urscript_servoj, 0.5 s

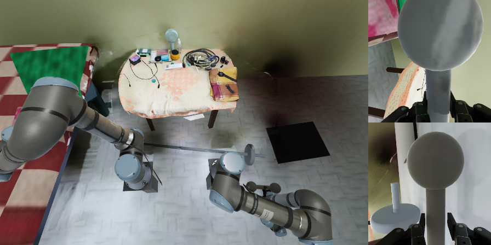R joints -203 -186 -87 -32 151 -38, -65 -666 49, 91 -9 -40, -39 6 -92, 39. L joints 1 -110 -107 -109 24 54, 367 686 673, 92 -31 -24, 24 -2 97, 33. Camera -199 -15 1469, 48 -2 -88, -5 -100 -1
servoj([-3.5463, -3.2416, -1.5242, -0.5619, 2.6351, -0.6610]) # right
rq_move(142) # right
servoj([0.0245, -1.9124, -1.8609, -1.9037, 0.4257, 0.9348]) # left
rq_move(159) # left

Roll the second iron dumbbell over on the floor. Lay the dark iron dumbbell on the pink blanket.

servoj([0.0115, -1.9807, -1.7446, -1.9217, 0.3913, 0.9050]) # left
rq_move(255) # left
